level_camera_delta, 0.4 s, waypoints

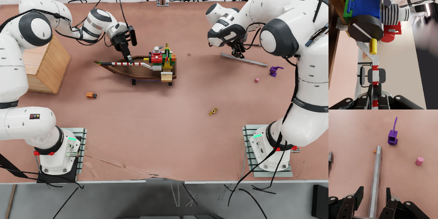R 460 964 739, 67 71 -21, -30 -1 -95, 43. L -169 849 600, 48 -1 -88, 1 -100 2, 12. Camera 1027, 0 93 37, 100 0 0

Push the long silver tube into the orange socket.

R502511504500499500501 L500500500500500500488
